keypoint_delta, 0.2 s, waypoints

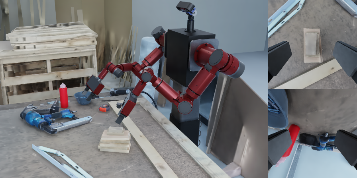R -340 789 2011, -61 77 -18, 47 17 -87, 78. L -76 700 1472, -51 86 5, 9 -1 100, 78. Camera 893, 0 34 94, 100 0 0

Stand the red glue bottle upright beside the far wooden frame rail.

R461498529487485494467473492 L500500500499500496500500505
